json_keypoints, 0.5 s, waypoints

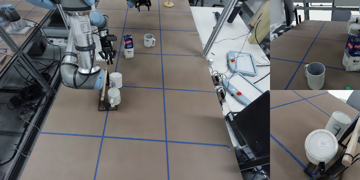R 190 -322 171, 22 -69 -69, -77 -56 31, 25. L 419 316 231, 21 -86 -47, -97 -24 0, 88. Camera 413 -1071 916, -3 57 -82, 100 6 0
{"right": {"points": [163.7, -239.3, 253.3, 207.7, -309.8, 163.8, 172.7, -335.0, 177.9]}, "left": {"points": [393.6, 418.5, 286.9, 366.8, 302.7, 230.6, 471.3, 328.5, 230.7]}}

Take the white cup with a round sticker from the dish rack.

{"right": {"points": [170.1, -291.0, 200.7, 218.5, -360.1, 112.4, 183.8, -386.4, 125.7]}, "left": {"points": [393.5, 418.5, 286.9, 366.9, 302.7, 230.6, 471.2, 328.5, 230.7]}}
